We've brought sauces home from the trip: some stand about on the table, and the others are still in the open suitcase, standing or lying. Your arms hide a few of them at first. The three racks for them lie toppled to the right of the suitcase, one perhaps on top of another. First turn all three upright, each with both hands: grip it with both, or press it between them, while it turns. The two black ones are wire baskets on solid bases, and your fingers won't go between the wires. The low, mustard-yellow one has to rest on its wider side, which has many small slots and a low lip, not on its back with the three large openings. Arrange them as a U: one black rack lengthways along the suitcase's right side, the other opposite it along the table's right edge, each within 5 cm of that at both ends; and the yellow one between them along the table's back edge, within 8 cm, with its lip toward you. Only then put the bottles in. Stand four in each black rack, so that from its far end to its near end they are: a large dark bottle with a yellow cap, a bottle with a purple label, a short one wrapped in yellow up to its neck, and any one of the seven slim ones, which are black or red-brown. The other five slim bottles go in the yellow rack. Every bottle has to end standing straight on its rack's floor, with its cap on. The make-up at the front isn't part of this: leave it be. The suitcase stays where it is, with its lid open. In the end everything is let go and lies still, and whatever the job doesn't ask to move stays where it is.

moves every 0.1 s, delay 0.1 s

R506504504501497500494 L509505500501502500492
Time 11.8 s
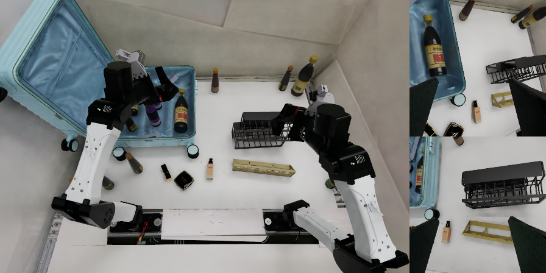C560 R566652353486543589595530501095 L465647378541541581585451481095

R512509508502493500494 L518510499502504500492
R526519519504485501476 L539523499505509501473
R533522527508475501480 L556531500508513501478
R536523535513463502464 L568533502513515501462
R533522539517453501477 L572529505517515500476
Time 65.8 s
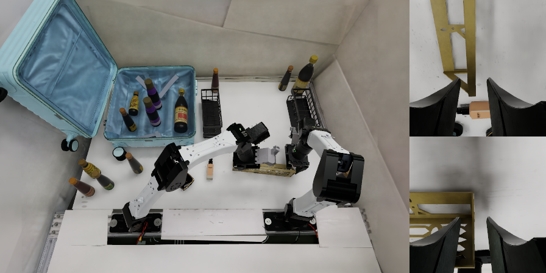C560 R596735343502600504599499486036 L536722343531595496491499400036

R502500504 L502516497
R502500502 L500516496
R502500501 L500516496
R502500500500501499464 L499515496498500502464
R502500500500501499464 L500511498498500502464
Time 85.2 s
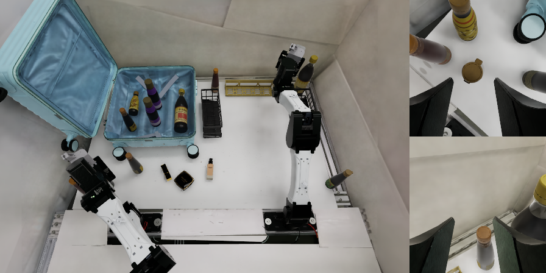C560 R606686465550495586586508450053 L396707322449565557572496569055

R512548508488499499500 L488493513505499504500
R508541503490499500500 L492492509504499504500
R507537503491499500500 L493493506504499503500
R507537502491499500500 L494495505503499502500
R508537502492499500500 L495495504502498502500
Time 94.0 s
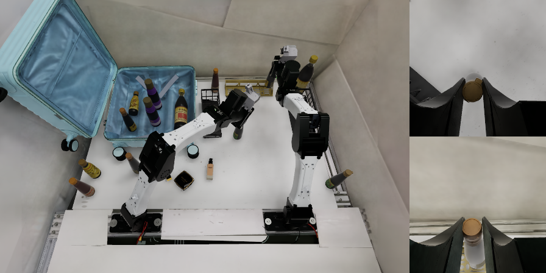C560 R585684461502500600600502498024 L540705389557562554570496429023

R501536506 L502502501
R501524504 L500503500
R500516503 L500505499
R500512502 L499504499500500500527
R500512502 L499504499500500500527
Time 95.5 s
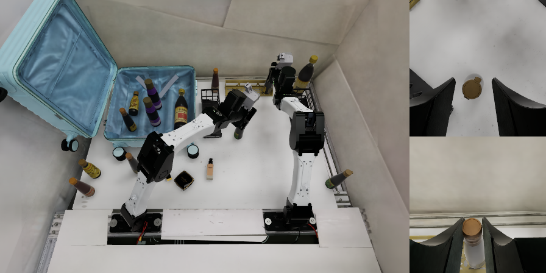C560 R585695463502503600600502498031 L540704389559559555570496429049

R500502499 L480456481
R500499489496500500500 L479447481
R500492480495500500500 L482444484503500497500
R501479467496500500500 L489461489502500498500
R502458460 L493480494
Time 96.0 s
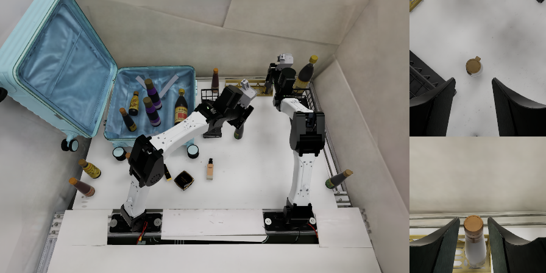C560 R585695461502503600600502498039 L535693384558560555570496429049

R516450465500503500505 L497492497
R529456474501505500505 L499492499
R556475483498510500512 L501489500
R577498487493514500509 L501489502
R587507489491516501514 L502488502502500498500
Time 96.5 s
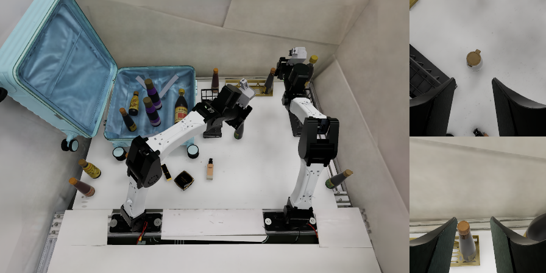C560 R594677451508497600600502492049 L533692382557562553570496429049

R586502490492516501508 L502489502502500498500
R566494494495512501509 L502492501
R548492497496508501500 L500496500
R524503499495504501500
R510512501494502501500
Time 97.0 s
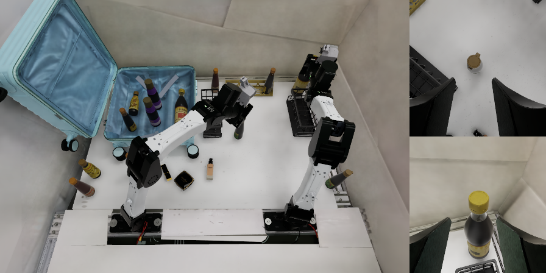C560 R624673448526499597597502474062 L533690383558561554570496429049

R501518502494500502500
R500517502494500502500
R500516502494500502500
R500516502494500502500
R500514502495500501500
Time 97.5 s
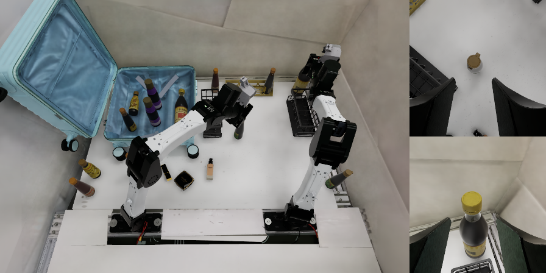C560 R625674447527501596596502473063 L533690383558561554570496429049

R500510502497500501500
R499504501
hold
R499495500
R499495500
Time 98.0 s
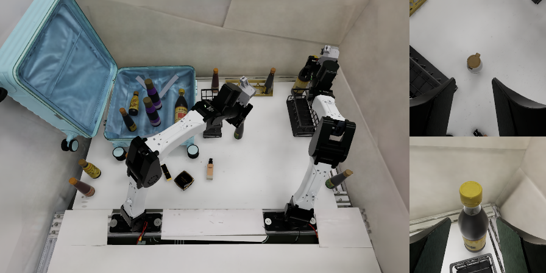C560 R625678448527506596596501473063 L533689383558560554570496429049

R499496500
R500496500
R499496500 L500502500
R500496500 L500502500
R499496500 L500502500
R500496500
R500496500
R500496500
R500496500
R500497500
R499497500
R499498500
hold
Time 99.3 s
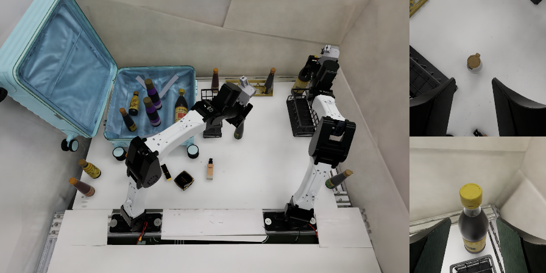C560 R625677448527505596596501473063 L533689383558560554570496429049

hold
R502500509
R504502519
R507504529
R508519533496500501500
R507532529493500502500
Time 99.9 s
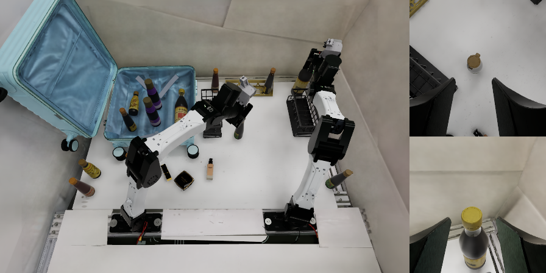C560 R627670454527497596596502473063 L533689383558560554570496429049

R506535524491500502500
R503531514491500502500
R501524507493500502500
R500521502494500502500
R500519501494500501500
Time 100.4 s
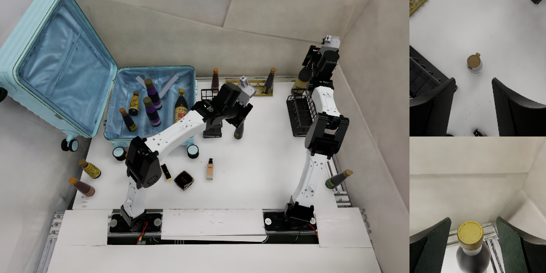C560 R629673461527499596596502473063 L533689383558560554570496429049

R500519501495500501500
R500519501495500501500
R500517501495500501460
R500516501496500501460
R500511501497500501460
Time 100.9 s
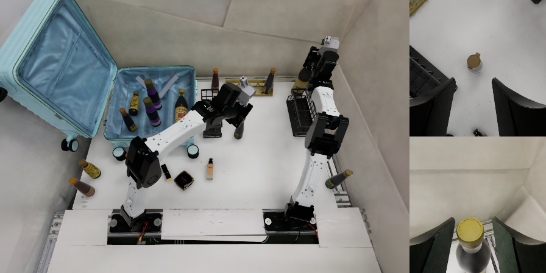C560 R628676461527502596596501473042 L533689383558560554570496429049

R500507500498500501469
R501507500498500501469
R501507500498500501469
R501507500
R501507500
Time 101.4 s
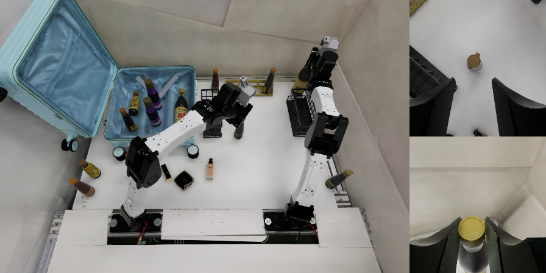C560 R628676461527503596596501473032 L533689383558560554570496429049

R501507500
R500507500
R500493499499500500490
R500479499
R500471498
R500463498
R500463496503500499490
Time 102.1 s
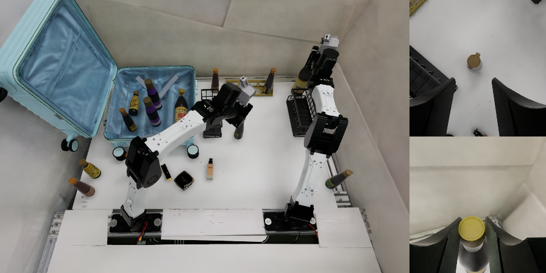C560 R628676462526507596596501473032 L533689383558560554570496429049

R499463496506500499490
R499463496508500498490
R500463497508500498490
R500463497508500498490
R500463497508500498490
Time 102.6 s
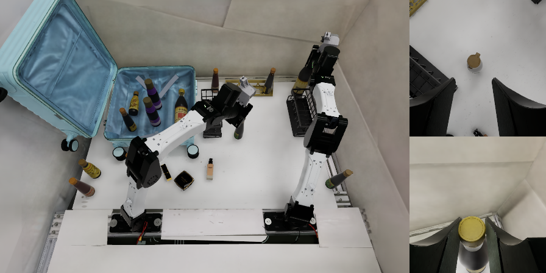C560 R628677462526511596596501473032 L533689383558560554570496429049

R500463497509500498490
R500464497509500498490
R503455496509501498490
R506445495508501498490
R525439488508505498490
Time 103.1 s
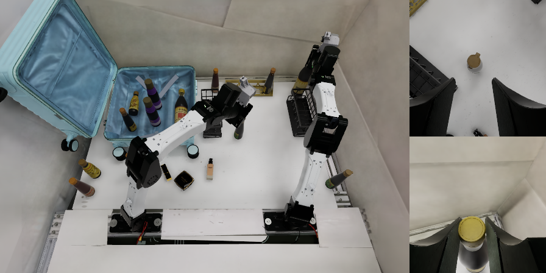C560 R628676461526513596596501473032 L533689383558560554570496429049

R543434484510508497490
R560430473511511497490
R572431462509513497490
R562429451508513497490
R543423444507510497490
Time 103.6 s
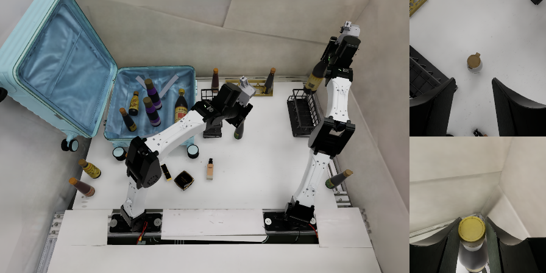C560 R643662453535514593593501464032 L533689383558560554570496429049

R506416441507505497490
R476400438509500496490
R450399438512495495490
R439405438515493494490
R439429456514492494490
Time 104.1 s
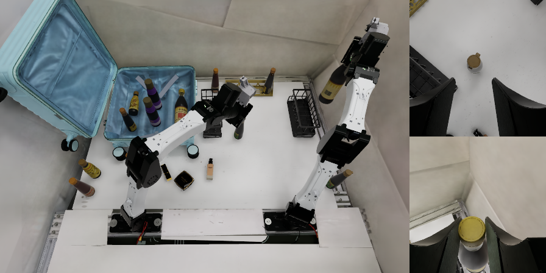C560 R648649432542522588590501456032 L533689383558560554570496429049

R444450478513491495490
R451468512513489496490
R455485533510488497490
R467498534510491497490
R479506530510493497490
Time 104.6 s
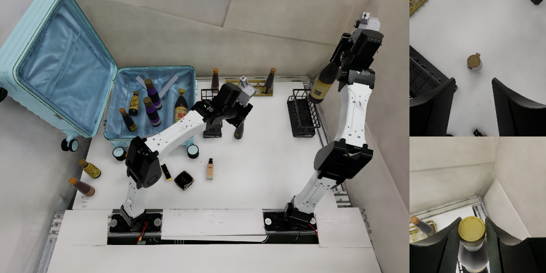C560 R627639424532519593595501467032 L533689383558560554570496429049

R492509522511496497490
R500509515512499497490
R502493511514500496490
R502474508517500495490
R501457506519500495490
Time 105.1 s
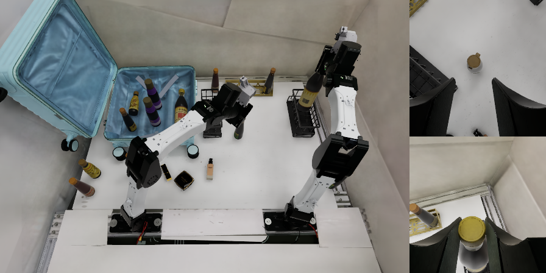C560 R622658430527527592596501472032 L533689383558560554570496429049

R501450506520500495490
R500453504518499495490
R500457503516500496490
R500459502515500496490
R500462502514500496490
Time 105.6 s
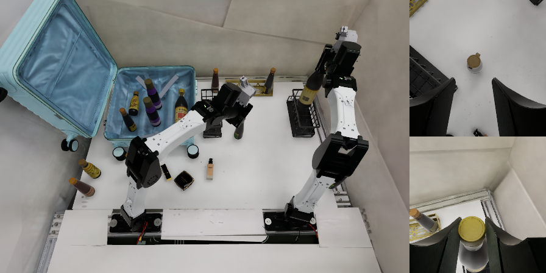C560 R623655431528522594596501472032 L533689383558560554570496429049

R500467502513500497490
R500474503510500497490
R500484504507500498490
R501493504504500499490
R500499504
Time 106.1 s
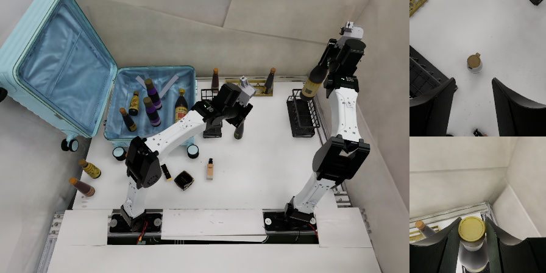C560 R622646430528511595596501472032 L533689383558560554570496429049

R500502503
R500504502
R500505502
R500505502
R500505502
R500514503 L488495497500498499500
R500523503 L475489494500496499500
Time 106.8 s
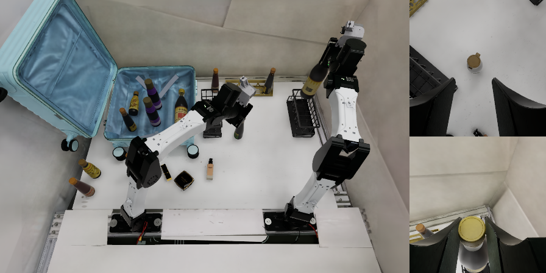C560 R623644430528509596596501472032 L533689383558560554570496429049

R500532504 L451477487501492499500
R499534502500500501490 L433455485503488497500
R500524503 L418439484505484495500
R501513505504500499490 L412436484505482495500
R502502509506500499490 L410448482502481497500
